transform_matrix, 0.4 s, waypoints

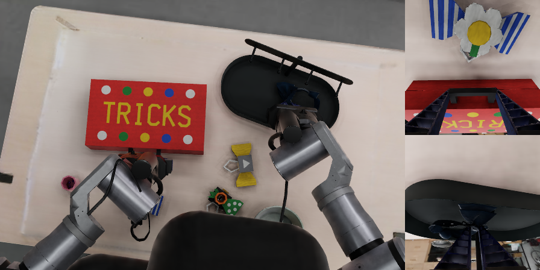R 456 -157 35, 46 1 -89, -3 100 0, 15. L 276 167 52, 25 2 -97, -10 100 0, 76. Camera 137 10 1222, 18 2 -98, 14 -99 0
right matrix: -0.889 -0.027 0.458 0.456 -0.024 1.000 0.011 -0.157 -0.458 -0.001 -0.889 0.035; gripper: 0.015
left matrix: -0.962 -0.098 0.255 0.276 -0.094 0.995 0.024 0.167 -0.256 -0.001 -0.967 0.052; gripper: 0.076

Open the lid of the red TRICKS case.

right matrix: -0.889 -0.028 0.458 0.456 -0.026 1.000 0.012 -0.157 -0.458 -0.002 -0.889 0.024; gripper: 0.009
left matrix: -0.962 -0.098 0.254 0.276 -0.095 0.995 0.024 0.167 -0.255 -0.001 -0.967 0.052; gripper: 0.070
